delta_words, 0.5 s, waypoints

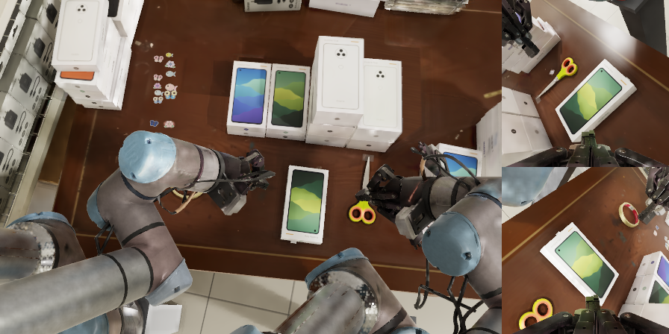R 223 878 214, -55 80 24, -43 -52 74, 0. L 20 879 239, 58 81 9, -61 51 -60, 0. Camera 1015, 0 96 30, 100 0 0

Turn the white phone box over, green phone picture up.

done
